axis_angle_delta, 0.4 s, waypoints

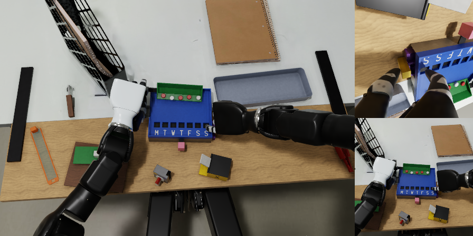R 490 -53 37, 34 31 -89, 1 94 33, 39, tips 9 41 211, 14 94 203, -3 54 137, -25 64 135, -47 75 135. L 587 143 67, 59 -38 -71, 76 -2 65, 17, tips 8 58 193, 17 128 184, 25 88 133, 47 95 126, 69 106 120. Camera 119 51 891, 42 0 -91, -1 -100 0

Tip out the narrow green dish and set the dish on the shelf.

right position: 0.4 0.2 0.2; rotation: 0.39 -0.92 -0.03 0.6; gripper: 4.5; thumb: 0.0 0.0 0.0; index: 0.0 -0.1 0.0
left position: 0.0 0.6 0.2; rotation: -0.08 -0.99 0.12 7.4; gripper: 0.0; thumb: 0.0 -0.1 0.0; index: 0.0 0.0 0.0
